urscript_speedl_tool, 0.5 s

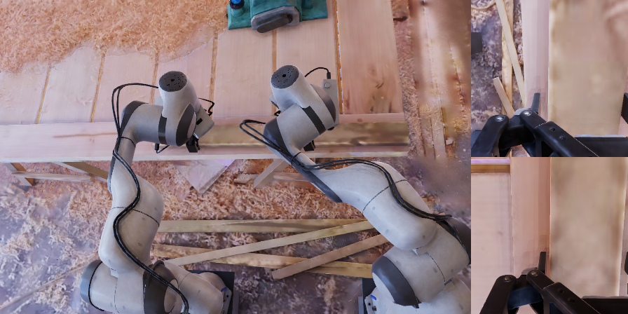R 64 1143 474, 21 98 -4, -4 -3 -100, 80. L -298 1148 492, -7 100 -1, 4 2 100, 80. Camera 1986, -14 93 34, 99 15 0

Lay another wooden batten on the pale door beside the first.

speedl(in_tool([0.077, 0.067, -0.064, -0.01, -0.06, -0.04]), a=5) # right
rq_move(21) # right
speedl(in_tool([-0.017, -0.077, -0.076, -0.02, -0.01, -0.05]), a=5) # left
rq_move(22) # left
